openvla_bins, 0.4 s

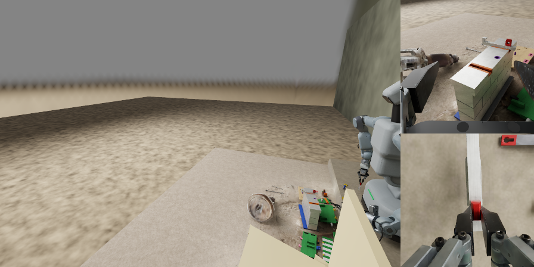R 1605 502 2014, -15 98 10, -75 -18 64, 10. L 983 498 1436, -29 -11 95, 96 -3 29, 81. Camera 1219, 0 -96 -28

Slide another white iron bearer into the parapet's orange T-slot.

91 116 93 128 153 137 0 128 128 128 128 128 128 201
